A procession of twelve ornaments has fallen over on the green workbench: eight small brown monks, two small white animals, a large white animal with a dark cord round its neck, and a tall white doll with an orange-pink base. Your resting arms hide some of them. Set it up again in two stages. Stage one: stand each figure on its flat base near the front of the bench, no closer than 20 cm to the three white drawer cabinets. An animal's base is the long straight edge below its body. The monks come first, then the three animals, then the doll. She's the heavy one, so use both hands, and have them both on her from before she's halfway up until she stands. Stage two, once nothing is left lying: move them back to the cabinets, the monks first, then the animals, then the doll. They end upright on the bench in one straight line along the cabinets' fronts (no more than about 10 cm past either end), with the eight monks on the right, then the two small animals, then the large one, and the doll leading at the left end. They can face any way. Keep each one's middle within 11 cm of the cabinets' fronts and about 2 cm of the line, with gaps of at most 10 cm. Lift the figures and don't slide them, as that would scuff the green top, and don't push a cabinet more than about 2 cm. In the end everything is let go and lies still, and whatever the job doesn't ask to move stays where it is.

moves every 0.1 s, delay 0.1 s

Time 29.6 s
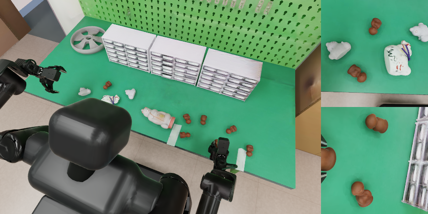C560 R580750334525563573597481483035e529697219 L366706404532591525472534410107e327656307

R505492496477485474490
R505492498477484475490
R507491499476483476490
R507492499475482478490
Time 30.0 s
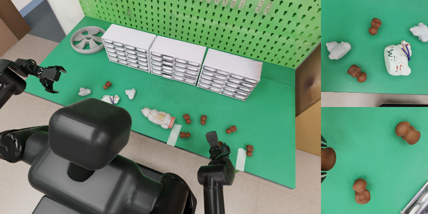C560 R582749330536576555584448516035e547687223 L366706404532591525472534410107e327656307

R508492500474481480490
R510492500474481481490
R512491502476482483490
R513491502477483485490
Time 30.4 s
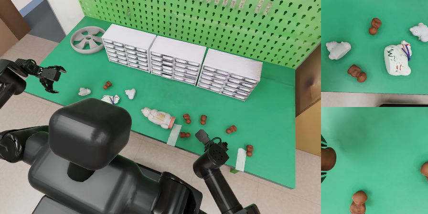C560 R583750327543583534560445558035e564675236 L366706404532591525472534410107e327656307

R514492502475483486490
R514493502474482487490
R514494504473480489490
R514496502471480491490
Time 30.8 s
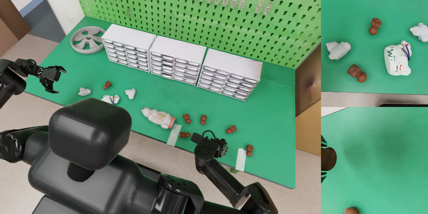C560 R586750325551585512532468589035e571667248 L366706404532591525472534410107e327656307

R513501501474483494490
R510505502477485496490
R506511502486491497490
R504515504495496498490
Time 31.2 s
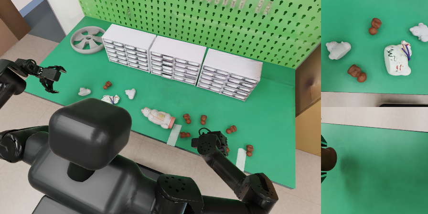C560 R590752324555583495511498599035e572665255 L366706404532591525472534410107e327656307

R500513502
R499509501
R499505500
R499502500
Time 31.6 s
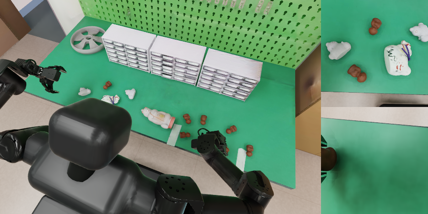C560 R590756325556583495510499600035e571666257 L366706404532591525472534410107e327656307

hold
hold
R499501500500500500522
R499501500500500500522
R500501500500500500518
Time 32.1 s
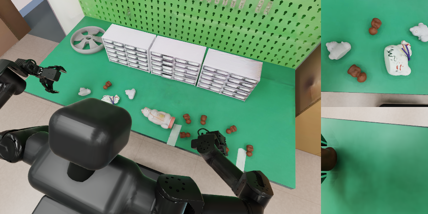C560 R590756325556583495510500600051e571667257 L366706404532591525472534410107e327656307

R500500500500500500505
hold
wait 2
R496492500
R493484500
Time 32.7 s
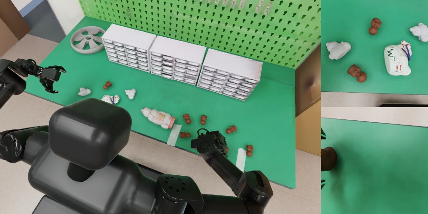C560 R589755324556583495509500600055e571666256 L366706404532591525472534410107e327656307

R493469506500498500500
R494457512501496499500
R504451526502489498507
R512451535502483498507
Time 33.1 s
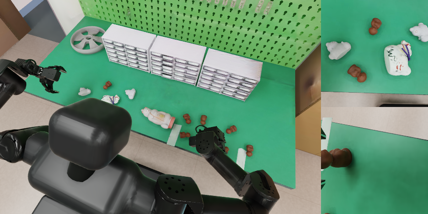C560 R586742329556583499500501600057e573661255 L366706404532591525472534410107e327656307

R521467545503478496505
R523486552503475495500
R521514544501479494500
R518532539501482494500
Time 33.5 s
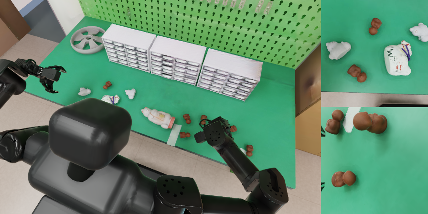C560 R594736348558578521467499594061e574658258 L366706404532591525472534410107e327656307

R511535523499489497500
R509526511499495499500
R505513506
R502505500
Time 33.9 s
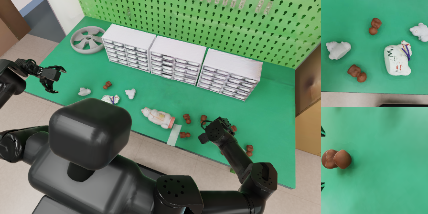C560 R598747355558577528457500590061e572662263 L366706404532591525472534410107e327656307

hold
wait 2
R505507503
R511514506
R516521507
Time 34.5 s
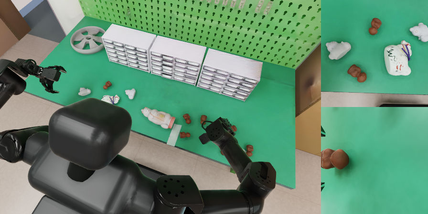C560 R600750356558577528456500590061e571664266 L366706404532591525472534410107e327656307

R518525508
R514520506
R508513504
R503507503
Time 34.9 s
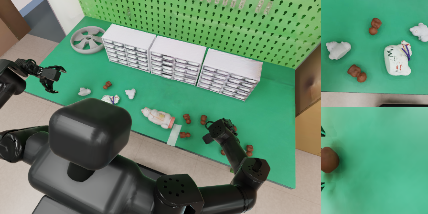C560 R606757359558577528456500590061e568667270 L366706404532591525472534410107e327656307

R502504501
R501501501500501500460
R500500500500501500460
R500500500501500500460
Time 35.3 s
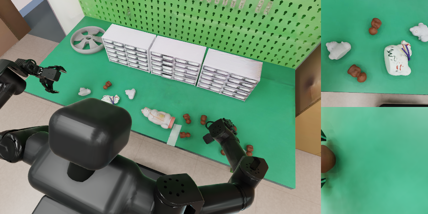C560 R606758359558577527457500590036e568668271 L366706404532591525472534410107e327656307

R500500500501500500465
R500500499500500500465
R500500499500500500465
R500493500
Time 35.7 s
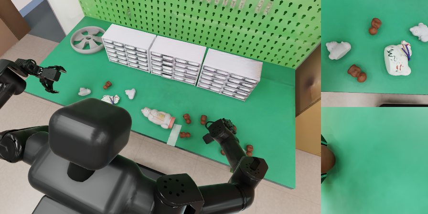C560 R606758359558577528457500590036e568667271 L366706404532591525472534410107e327656307

R501486500
R502481501
R502479502
R502486502
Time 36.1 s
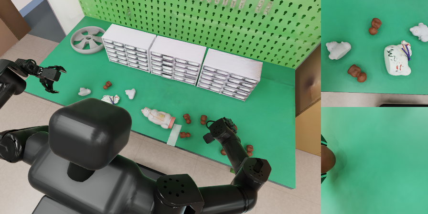C560 R606753358558577527457500590036e569666269 L366706404532591525472534410107e327656307

R502493502
R501497502
R500498502
R501498502
R501498502
R501498502
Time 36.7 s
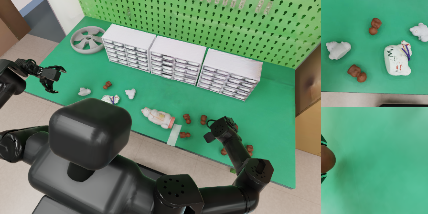C560 R606752359558577528457500590036e570665269 L366706404532591525472534410107e327656307

hold
hold
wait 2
R498498500505504503490
R497496500510508506490
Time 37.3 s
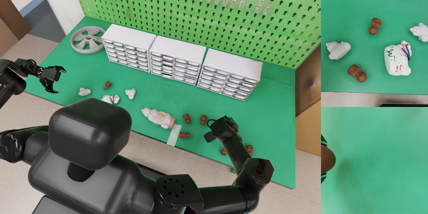C560 R606750360557577529459496591036e570665267 L366706404532591525472534410107e327656307

R497497497517514511490
R497497495522519515490
R496499493522520517490
R495500493522520519490
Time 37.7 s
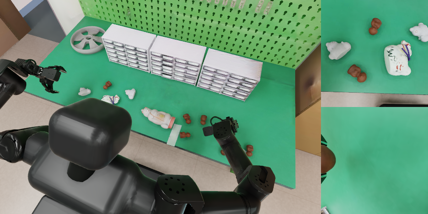C560 R605747361550577540486462591036e570667261 L366706404532591525472534410107e327656307

R495500493521520520490
R496501493520520520490
R495502494519520521490
R495503493518519522490
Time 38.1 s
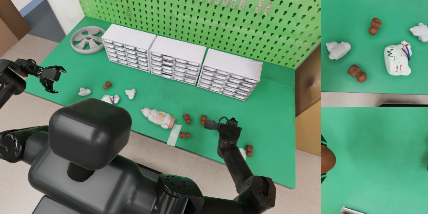C560 R602746360539576552528437572036e570669254 L366706404532591525472534410107e327656307

R496503493517519523490
R497503493516519524490
R496504494515519525490
R494506495515519526490
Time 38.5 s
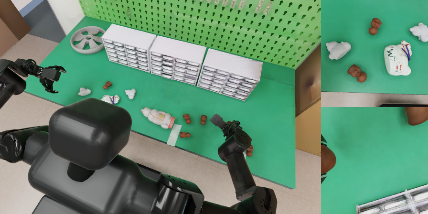C560 R601745360528573562567439542036e568673248 L366706404532591525472534410107e327656307

R495508495514518527490
R495509494513518528490
R496509494511518528490
R494510495511517529490
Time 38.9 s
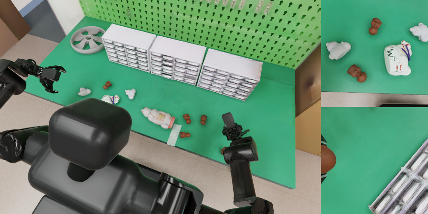C560 R599747359516569571594468510036e564678244 L366706404532591525472534410107e327656307

R495513497509515526490
R496517496507513524490e489513501
R497519497504507514490e492510503
R500521497501503505490
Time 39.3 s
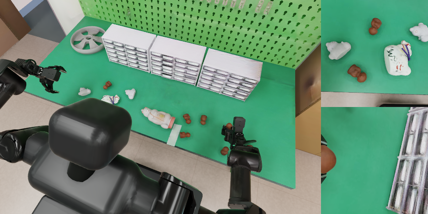C560 R597752359508564576600498491036e559684244 L366706404532591525472534410107e327656307

R498515499
R497508500
R499502501
hold
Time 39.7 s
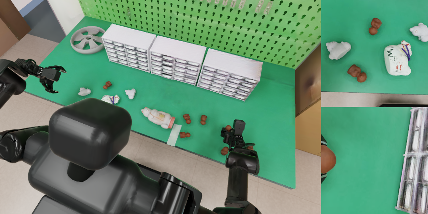C560 R597756358508564576599500490036e558686245 L366706404532591525472534410107e327656307

hold
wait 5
R499500500500499500521
R500500500500499500521
R501500500500500500517
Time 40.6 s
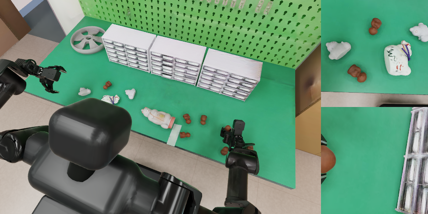C560 R597756359507564576600501491051e558686245 L366706404532591525472534410107e327656307

R501501500500500500505
R500501500
hold
hold
